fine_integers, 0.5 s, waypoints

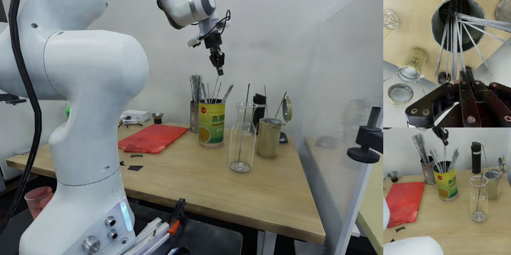R 685 -22 344, 15 -23 -96, 76 65 -3, 4. Camera -218 -335 386, 85 43 -31, 45 -89 0
68457,-2220,34366,12008,26391,-2102,421

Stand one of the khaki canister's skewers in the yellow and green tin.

67651,-1583,31407,12110,26124,-2120,0
